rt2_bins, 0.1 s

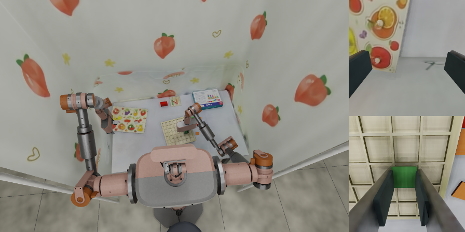R 408 -107 27, 0 1 -100, 18 -98 -1, 22. L 455 419 105, 1 -2 -100, -100 -4 -1, 78. Camera -141 5 1346, 46 -2 -89, -8 -100 -2

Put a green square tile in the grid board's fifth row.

0 127 128 126 128 128 128 189 128 128 128 128 128 128 0
